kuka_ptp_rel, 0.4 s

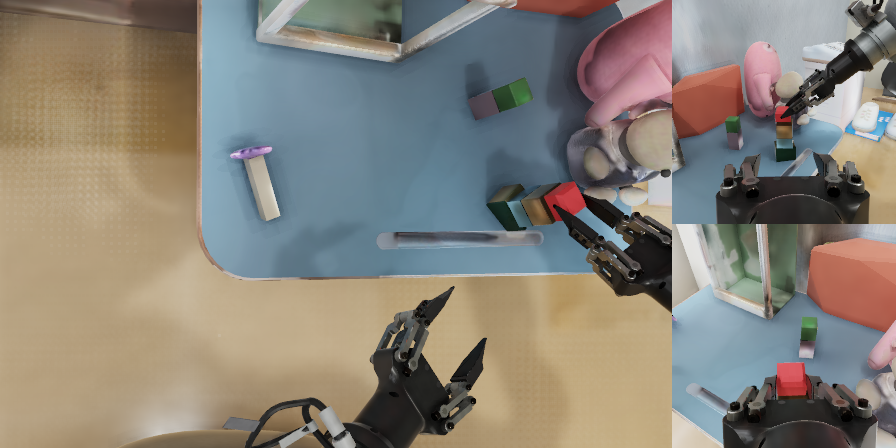R joints -35 21 -9 102 55 -31 -19, 546 -245 122, 58 50 -64, 65 -76 0, 31. L joints 34 -46 41 -125 -47 19 -31, 401 -95 161, 66 -66 -34, -71 -71 0, 61. Camera 402 280 716, 11 -38 -92, 14 -91 39

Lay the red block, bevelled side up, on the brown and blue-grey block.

R: PTP_REL {A1 -0.12, A2 0.15, A3 -0.24, A4 -0.44, A5 -0.31, A6 0.53, A7 -0.12}
R: GRIP(19.9)
L: GRIP(62.4)
